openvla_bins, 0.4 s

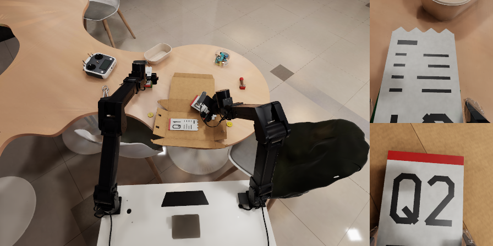R 113 -83 1043, -43 -11 89, 56 -81 17, 70. L -231 -260 1118, -2 -33 94, 100 -2 2, 80. Camera 875, 1 -53 -85

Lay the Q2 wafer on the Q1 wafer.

115 137 112 123 124 120 185 129 128 128 128 129 129 255
